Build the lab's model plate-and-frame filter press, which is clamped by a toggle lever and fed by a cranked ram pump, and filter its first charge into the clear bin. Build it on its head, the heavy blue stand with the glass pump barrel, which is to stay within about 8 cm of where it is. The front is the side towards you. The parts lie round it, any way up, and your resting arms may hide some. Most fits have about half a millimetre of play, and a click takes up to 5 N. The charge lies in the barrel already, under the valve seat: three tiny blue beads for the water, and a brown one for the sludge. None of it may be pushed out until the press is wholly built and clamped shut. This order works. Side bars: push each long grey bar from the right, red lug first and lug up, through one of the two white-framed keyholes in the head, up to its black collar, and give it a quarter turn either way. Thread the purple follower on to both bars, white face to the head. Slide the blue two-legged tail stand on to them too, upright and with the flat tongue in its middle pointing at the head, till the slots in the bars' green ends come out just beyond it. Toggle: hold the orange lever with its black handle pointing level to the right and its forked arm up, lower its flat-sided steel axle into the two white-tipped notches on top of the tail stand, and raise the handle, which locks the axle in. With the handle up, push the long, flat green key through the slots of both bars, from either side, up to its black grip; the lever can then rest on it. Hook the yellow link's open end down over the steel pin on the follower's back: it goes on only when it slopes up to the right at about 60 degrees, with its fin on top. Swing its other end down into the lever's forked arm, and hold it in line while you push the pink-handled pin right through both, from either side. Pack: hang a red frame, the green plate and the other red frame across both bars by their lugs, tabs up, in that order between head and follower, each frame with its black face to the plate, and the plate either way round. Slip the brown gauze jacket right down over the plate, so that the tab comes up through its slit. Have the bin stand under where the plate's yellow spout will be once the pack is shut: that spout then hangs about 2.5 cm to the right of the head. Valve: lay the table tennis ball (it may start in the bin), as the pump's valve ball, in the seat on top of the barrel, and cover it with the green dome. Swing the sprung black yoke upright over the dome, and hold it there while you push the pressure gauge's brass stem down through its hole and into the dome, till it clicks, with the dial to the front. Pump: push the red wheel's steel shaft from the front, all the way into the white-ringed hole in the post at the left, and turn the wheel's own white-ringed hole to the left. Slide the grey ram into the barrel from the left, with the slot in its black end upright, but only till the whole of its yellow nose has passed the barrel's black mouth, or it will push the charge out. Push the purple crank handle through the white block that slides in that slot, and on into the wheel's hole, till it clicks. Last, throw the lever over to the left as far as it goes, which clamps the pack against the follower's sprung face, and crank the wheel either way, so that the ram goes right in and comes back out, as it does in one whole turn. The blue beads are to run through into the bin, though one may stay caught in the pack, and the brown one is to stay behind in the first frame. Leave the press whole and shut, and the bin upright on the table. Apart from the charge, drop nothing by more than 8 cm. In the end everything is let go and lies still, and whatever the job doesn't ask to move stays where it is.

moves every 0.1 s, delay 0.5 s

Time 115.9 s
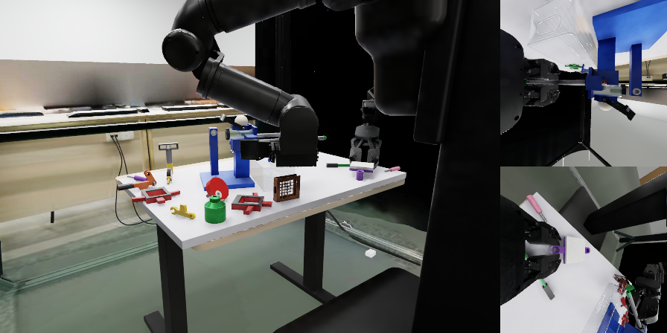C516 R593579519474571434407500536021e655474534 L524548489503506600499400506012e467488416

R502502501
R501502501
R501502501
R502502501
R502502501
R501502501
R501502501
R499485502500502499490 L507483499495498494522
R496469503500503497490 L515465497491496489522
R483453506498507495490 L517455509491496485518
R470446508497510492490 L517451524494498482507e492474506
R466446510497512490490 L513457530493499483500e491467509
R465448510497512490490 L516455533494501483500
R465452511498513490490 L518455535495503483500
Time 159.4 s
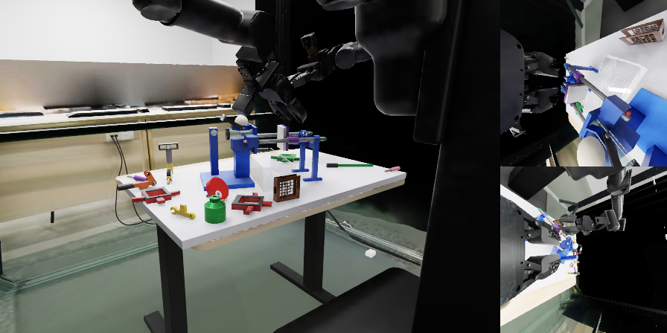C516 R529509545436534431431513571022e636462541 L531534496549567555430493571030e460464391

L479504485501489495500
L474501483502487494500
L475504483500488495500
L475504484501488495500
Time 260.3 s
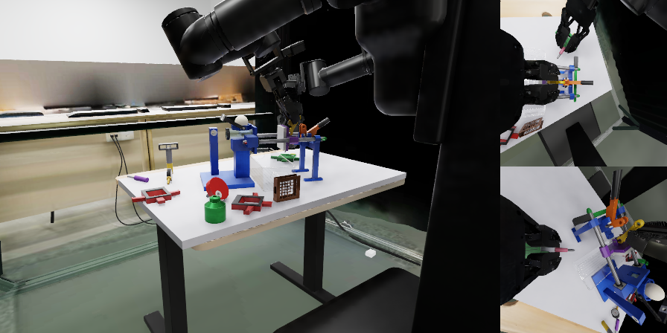C516 R531564542487586450403499524012e608482535 L531537504548587511523500403008e470490422

hold
L500502500
L500502500
hold
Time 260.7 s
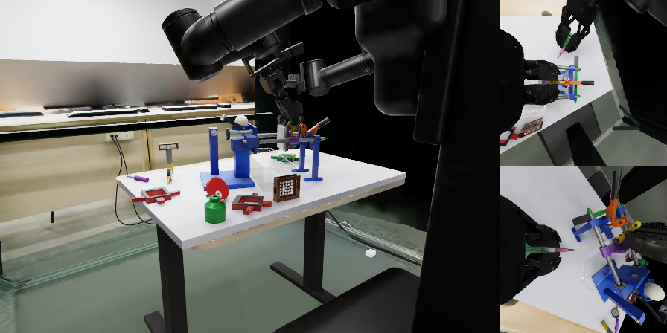C516 R531564542487586450403499524012e608482535 L531538504548587511523500403008e470490422

hold
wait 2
L500503500
L500505500
L500506500
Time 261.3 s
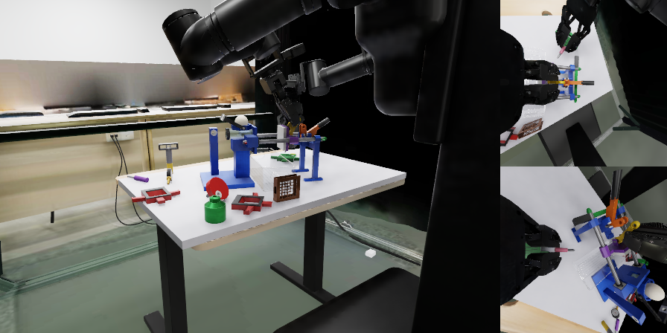C516 R531564542487586450403499524012e608482535 L531538504548587511523500403008e470490422

L499504500
hold
hold
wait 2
L500502500499500503493
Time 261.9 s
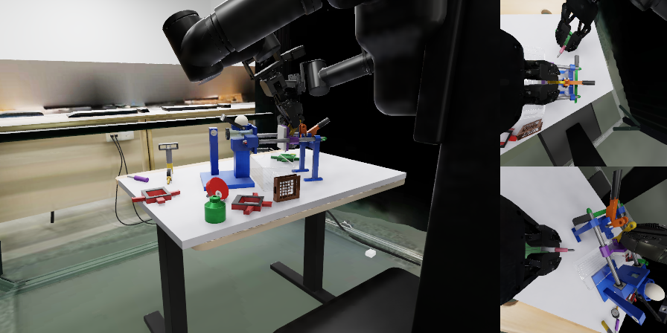C516 R531564542487586450403499524012e608482535 L531540504548587511523500403008e471491422

L501504500499500505493
L501504500498500507493
L501503500498500508493
L501503500498500510493
L501503500497500511493
L500503500497500510493
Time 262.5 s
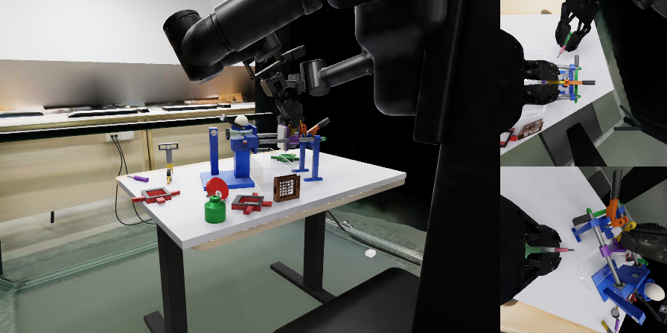C516 R531564542487586450403499524012e608482535 L531540504546588511523500403008e471490423

L500502499498500509493
L501503499498499509493
L501503500498500511493
L502503500497500514493
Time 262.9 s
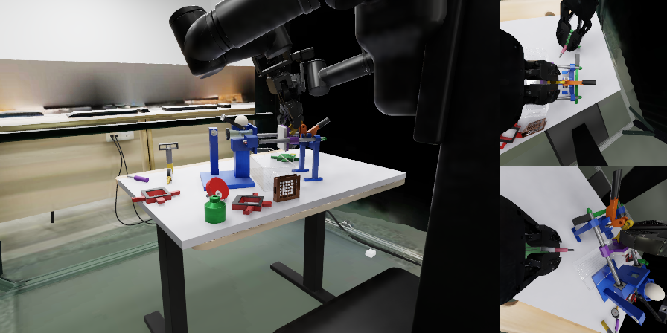C516 R531564542487586450403499524012e608482535 L532541504536593508523500403008e472487429

L502504500496500516493
L501503500497500511493
L499502500498500505493
hold
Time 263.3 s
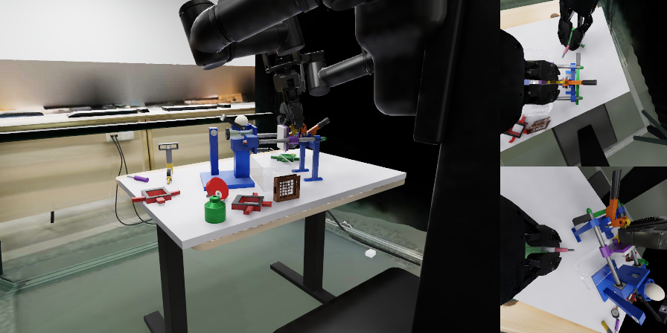C516 R531564542487586450403499524012e608482535 L533541505524597506523500403008e475482438

hold
hold
hold
hold
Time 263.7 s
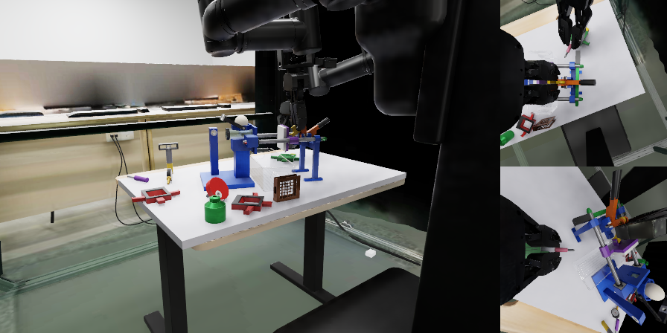C516 R531564542487586450403499524012e608482535 L534542505508600502523500403008e480476448

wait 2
R507489506499498500490 L498500499
R515477512499497500490 L498500499
R518470518499497501490 L497500499
R511479512 L497500499
R510480509499497501490 L498500499
R515475510498496500490
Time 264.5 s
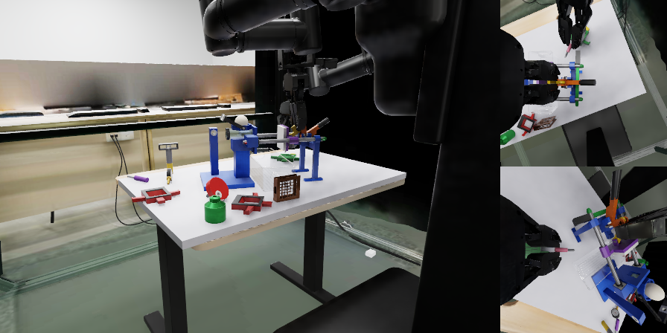C516 R531563542487585450403499523012e609482535 L534543505507600501523500403008e480476449

R518469515498496501490
R511480511
R511479507499496501490e501487504
R515473504497493501490e499484504
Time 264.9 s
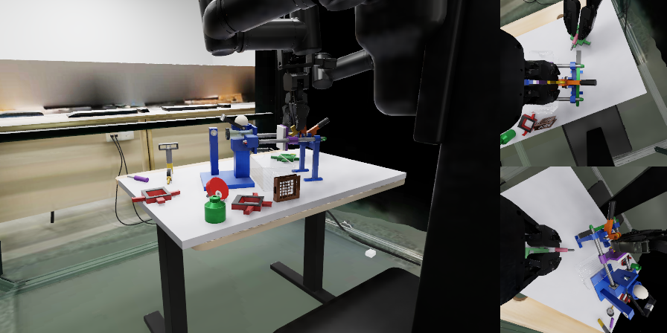C516 R537554547489585448402499519012e611479537 L533543505507600501523499403008e480475449

R519468509498492500490
R514482507499496500490
R507481495497492501490
R507475484495487502490
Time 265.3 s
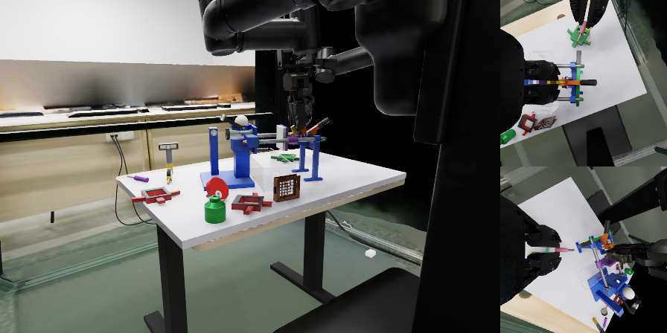C516 R542545550491583445401499514012e613476538 L533543505507600501523499403008e480475449

R504479487497489502490
R501494483499490500490
R494502472498488500490
R490502471497489501490e487495497
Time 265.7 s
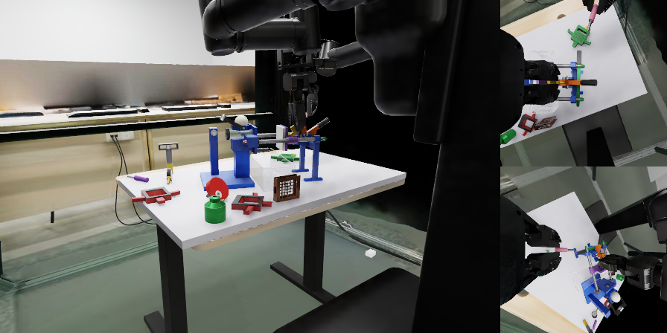C516 R548534552496580441400498504012e612471539 L533543505507600501523499403008e480475449

R487509475498493501490e486495497
R486517477500496500490
R485519475500496500490
R490513481
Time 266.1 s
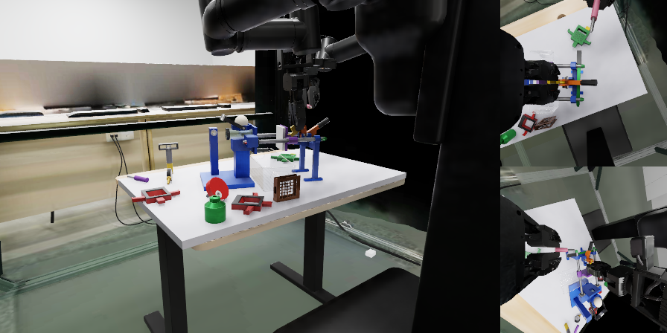C516 R548528545503577437401495489012e609466539 L533543505507600501523499403008e480475449

R491512484499498500490
R491512486
R491512486
R494509489499499500490e490499497
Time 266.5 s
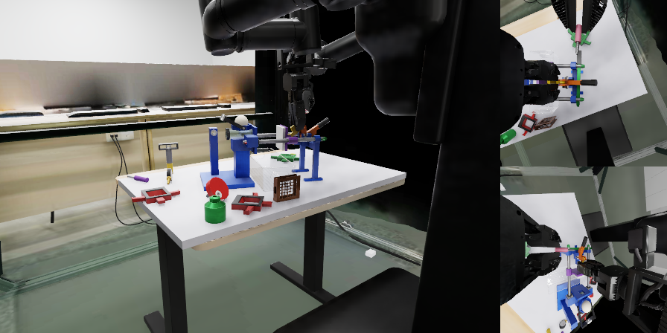C516 R542531534507576436402492480012e604465538 L533543505507600501523499403008e480475449

R495508491e490498497
R498508495
R498505497
R497504496
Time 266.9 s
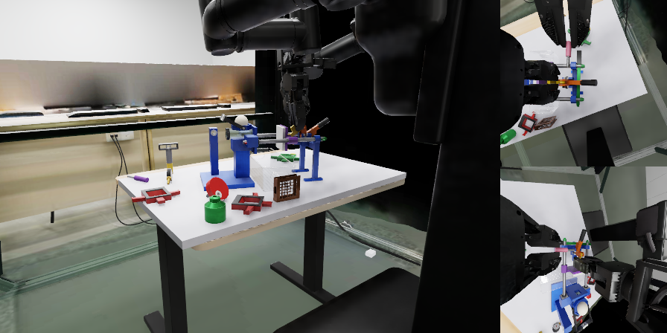C516 R538536528508576435403491477012e600467536 L533543505507600501523499403008e480475449

R497504495
R497504495
R498504495500499500490
R498504496
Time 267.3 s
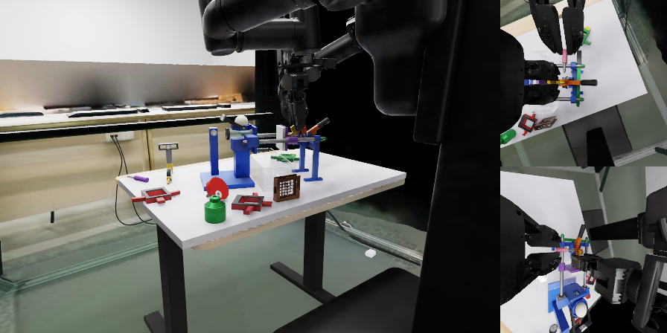C516 R536538525509575435403491477012e598467535 L533543505507600501523499403008e480475449

R500503498
R500502499
hold
hold
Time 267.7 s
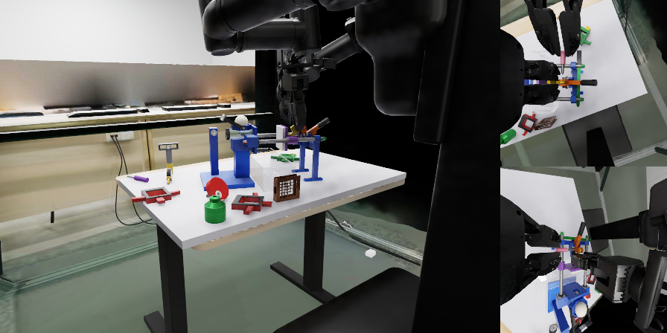C516 R534539524509576435403491476012e597467535 L533543505507600501523499403008e480475449

R501502497
R502503495 L501499500
R503502495
R501500498
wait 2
